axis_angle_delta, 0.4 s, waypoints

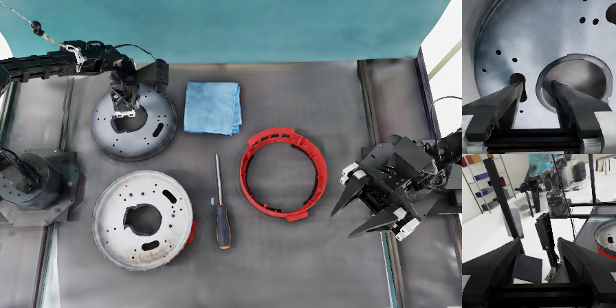R -158 -221 305, -54 84 4, 81 53 -26, 40. L 231 240 33, 0 0 -100, -100 -4 0, 31. Camera -263 -14 958, 34 -2 -94, -2 -100 1

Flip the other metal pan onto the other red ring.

right position: 0.0 0.1 0.0; rotation: -0.15 -0.98 -0.12 0.2
left position: 0.0 0.0 -0.1; rotation: -0.06 -0.93 -0.36 0.4; gripper: 0.0
